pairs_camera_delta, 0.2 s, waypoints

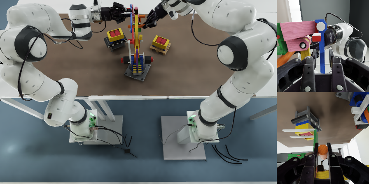R 39 -420 998, -68 36 64, 1 87 -48, 19. L -49 -465 924, 100 -4 -3, -5 -37 -93, 28. Camera 982, -2 -42 -91

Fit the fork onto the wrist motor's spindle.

R: position x=-2 y=+6 z=-6 rotation rx=-0.2 ry=-0.3 rz=-0.1 grip=-19 | L: position x=-3 y=-3 z=+1 rotation rx=+0.0 ry=-0.9 rz=-0.6 grip=+1
